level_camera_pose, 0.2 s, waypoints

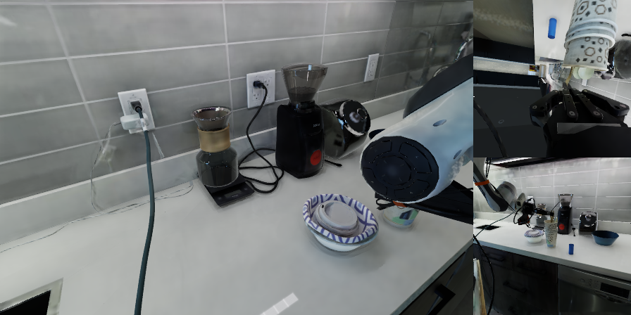R 397 203 419, 73 22 65, -68 13 72, 4. Camera 429, -3 47 88, 100 6 0
R599551355573522565432513572004

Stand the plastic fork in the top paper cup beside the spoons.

R600553356573522565432513572000
